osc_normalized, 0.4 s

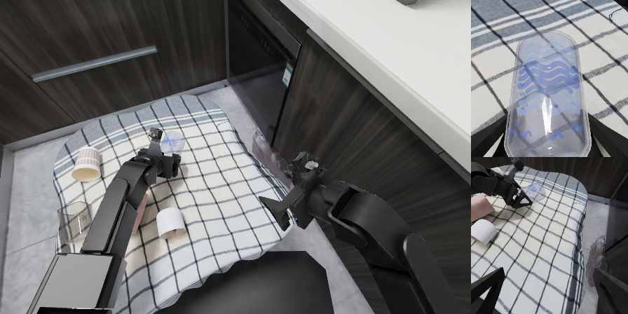R 391 -71 198, 58 58 -58, 71 -71 0, 99. L 556 236 30, 69 -16 -71, -22 -98 0, 68. Base. Camera 218 26 615, 50 -1 -87, -1 -100 0

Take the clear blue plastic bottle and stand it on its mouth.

[-0.019, 0.030, 0.022, 0.061, 0.033, 0.025, -0.98, -0.008, -0.021, 0.018, -0.018, 0.007, -0.025, -0.25, 0.000, 0.000, 0.000]
